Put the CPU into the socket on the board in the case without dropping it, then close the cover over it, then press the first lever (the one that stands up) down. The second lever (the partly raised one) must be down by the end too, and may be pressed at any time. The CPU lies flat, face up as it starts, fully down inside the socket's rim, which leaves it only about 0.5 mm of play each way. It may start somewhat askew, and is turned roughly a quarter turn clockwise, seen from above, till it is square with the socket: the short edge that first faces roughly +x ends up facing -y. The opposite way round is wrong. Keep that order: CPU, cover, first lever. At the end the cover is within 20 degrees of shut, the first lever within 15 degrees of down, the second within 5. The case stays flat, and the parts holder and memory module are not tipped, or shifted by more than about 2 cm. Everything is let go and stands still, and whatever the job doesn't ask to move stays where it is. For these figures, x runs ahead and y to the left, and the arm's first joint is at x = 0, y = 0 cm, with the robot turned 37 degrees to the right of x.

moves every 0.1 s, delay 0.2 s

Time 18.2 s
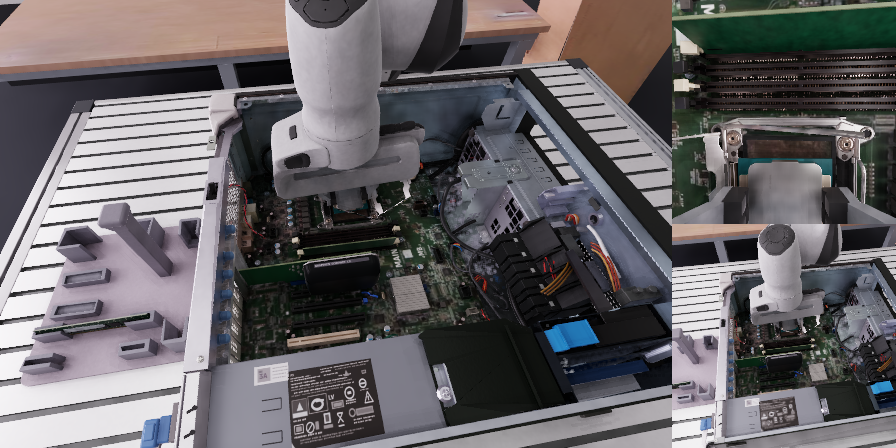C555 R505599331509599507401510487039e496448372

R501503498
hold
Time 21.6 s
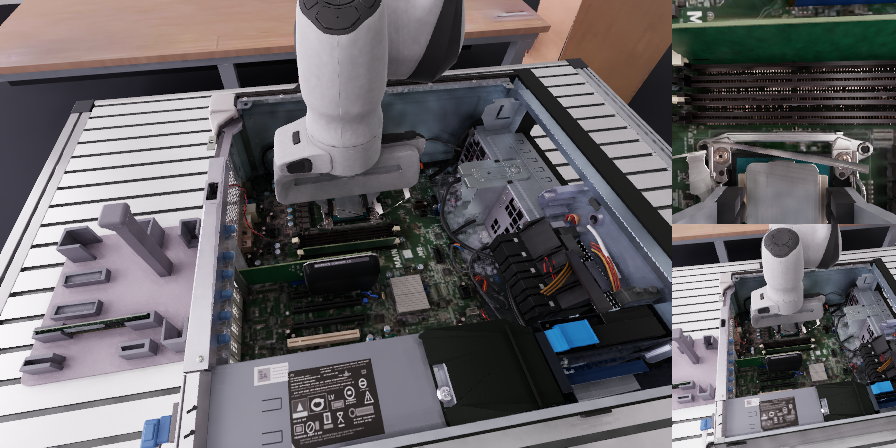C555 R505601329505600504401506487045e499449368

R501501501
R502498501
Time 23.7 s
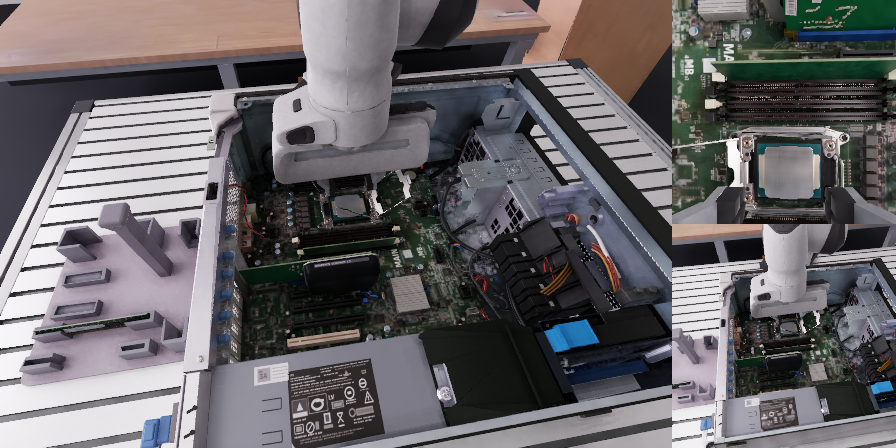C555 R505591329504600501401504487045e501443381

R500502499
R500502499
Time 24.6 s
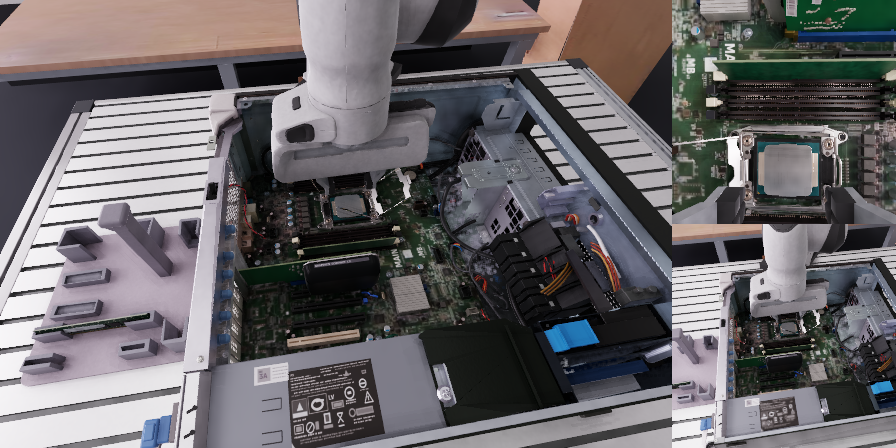C555 R505591330504600501401504486045e501442382

R522485502500500498519
R530480502
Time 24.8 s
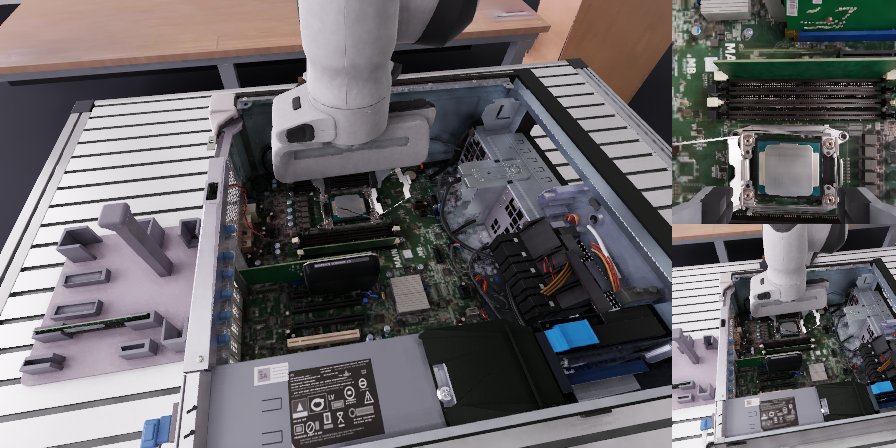C555 R506591330505600501401505486069e502442382

R536483503
R539488505499499500500
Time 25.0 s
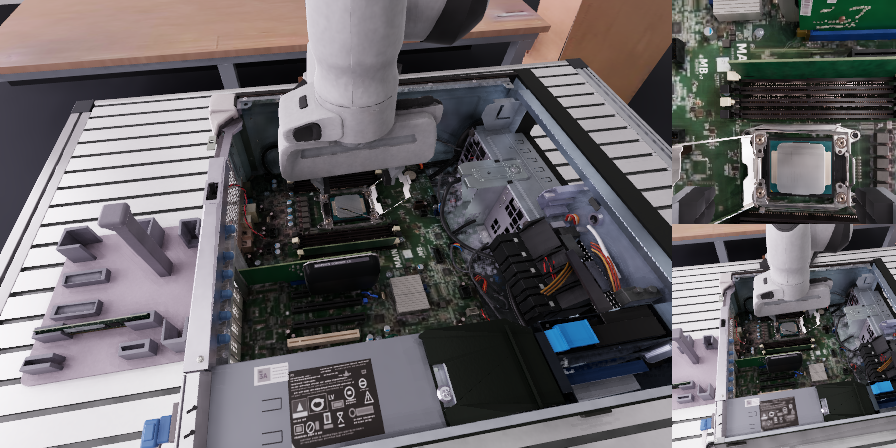C555 R509590330506600502401506487078e503442383

R534499506
R528507506
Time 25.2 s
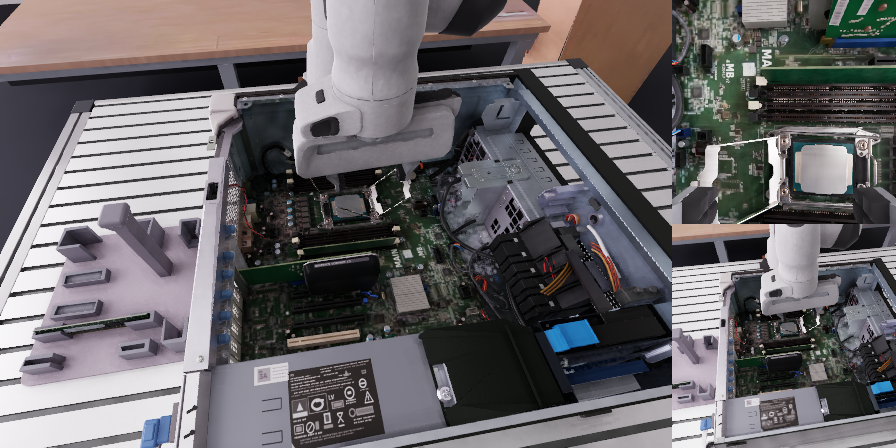C555 R514588330507600502401507485077e505441386

R517515504
R508522502
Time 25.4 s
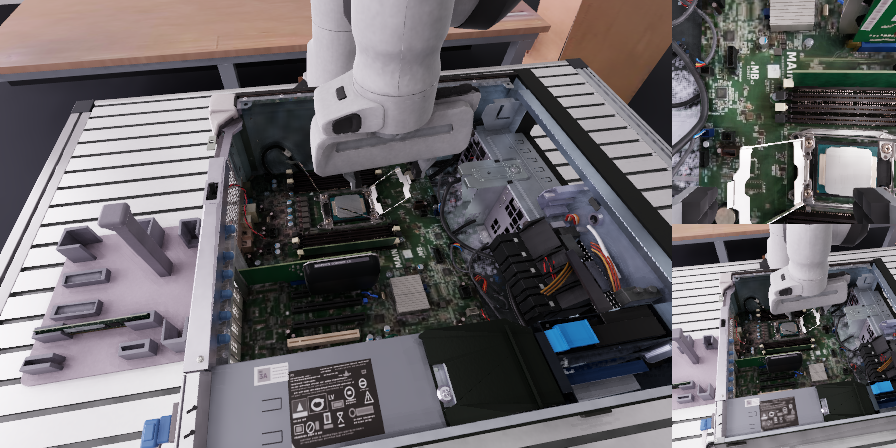C555 R519588331507600502402507484077e506441386

R500523500
R495521499
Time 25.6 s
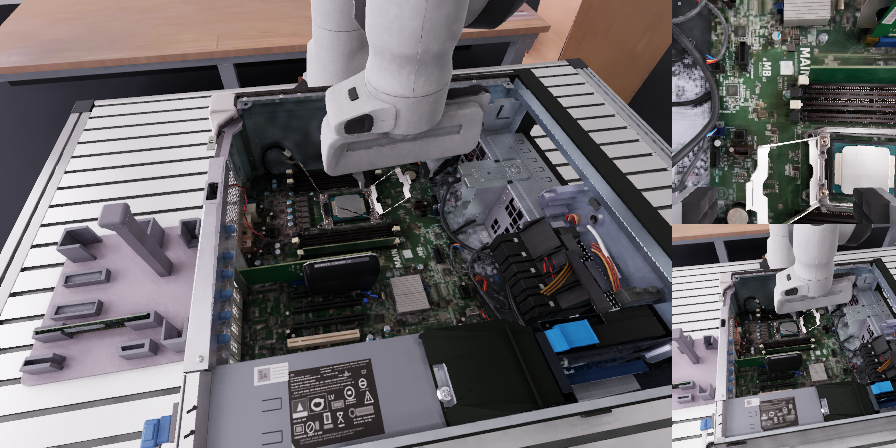C555 R522589332507600502402507484077e507442385

R492514497
R490507494
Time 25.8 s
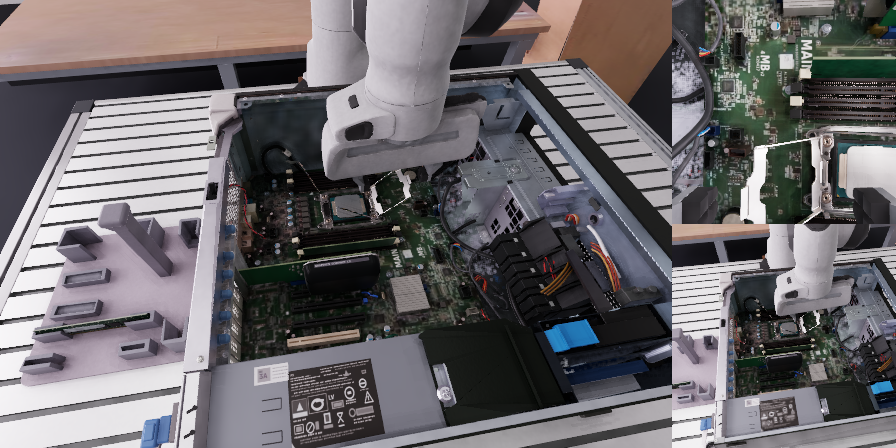C555 R521592332507600502401507484077e506443381

R490497493
R488489492
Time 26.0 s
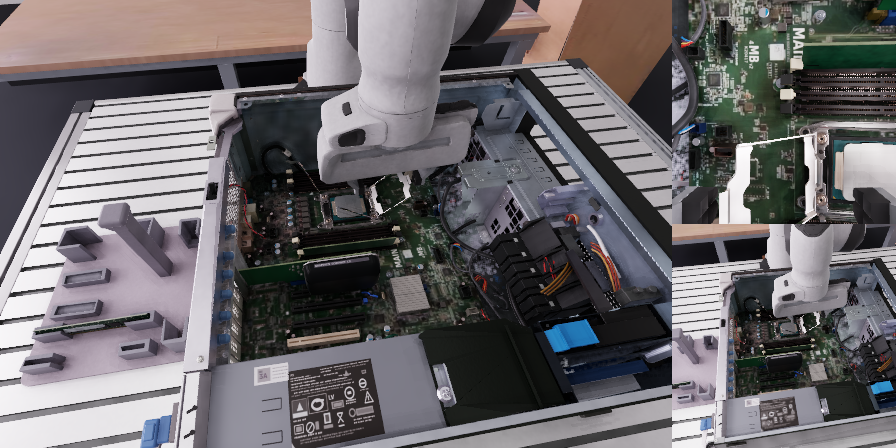C555 R520594333507600503401507486077e505444378

R485484492498500501500
R482480492498500502500
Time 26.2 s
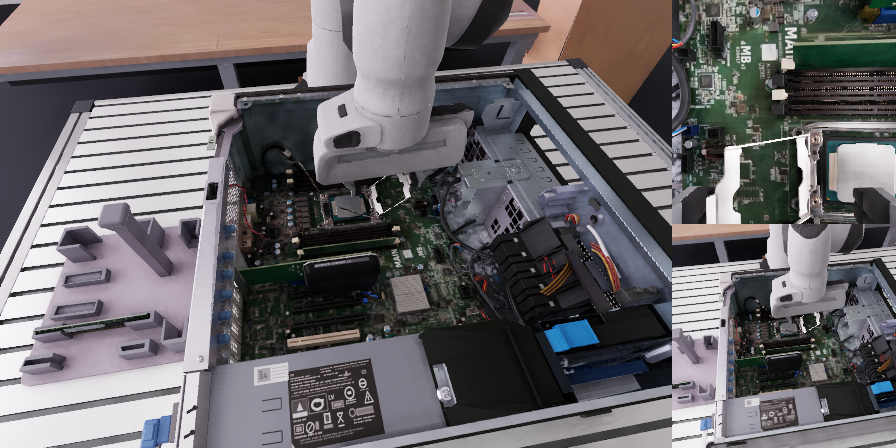C555 R518594332507600503401507486077e505444378

R477479487498500503500
R474480482498500504500
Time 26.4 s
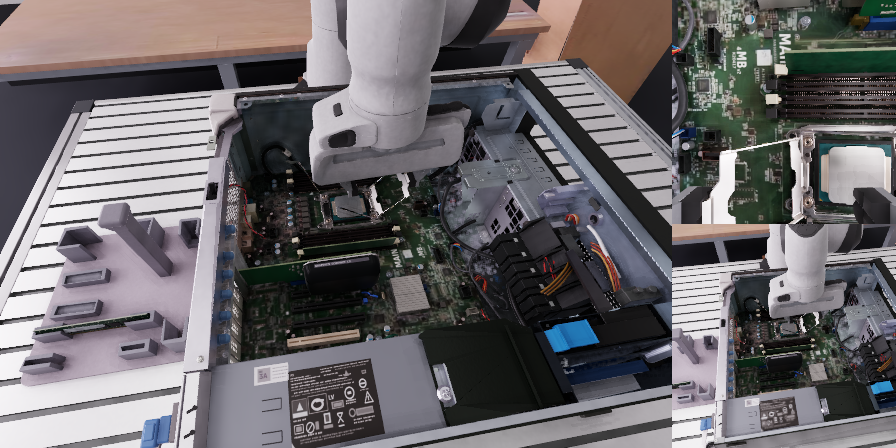C555 R517593331507600502401507486077e504444379

R472485477498499505500
R471490473499499505500
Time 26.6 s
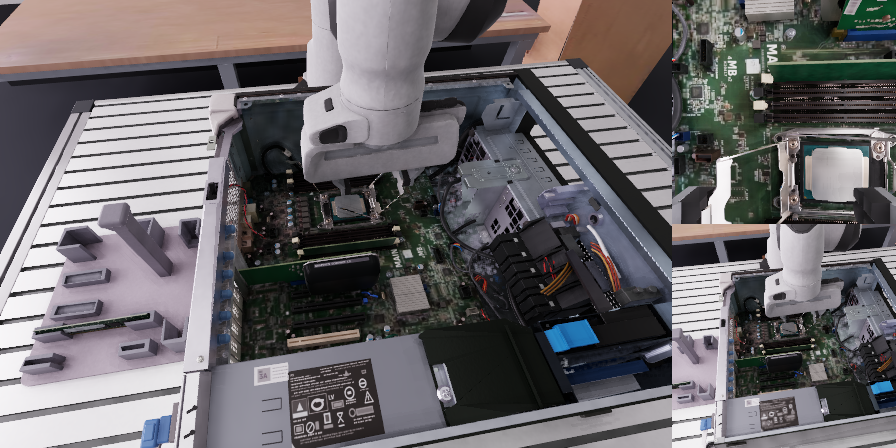C555 R514591330506600502401507487077e503443382

R474496475499501505485
R478500478500502504485
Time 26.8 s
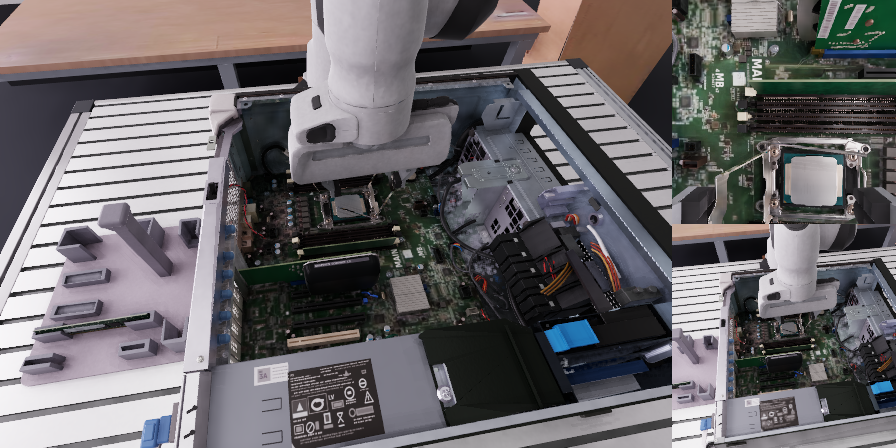C555 R509588326504600501401504485077e502442383

R482507484500502504481
R484512488500502504491
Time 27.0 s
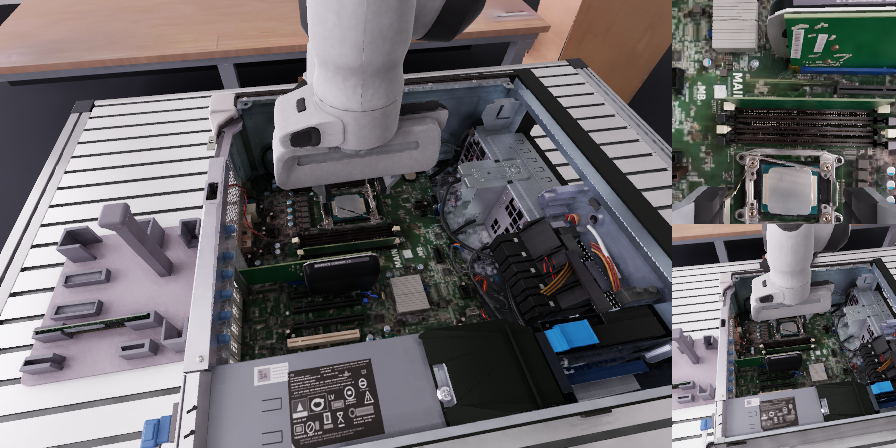C555 R506587323502600500401502485060e501442383

R488519492500501504477
R493523493499501504493
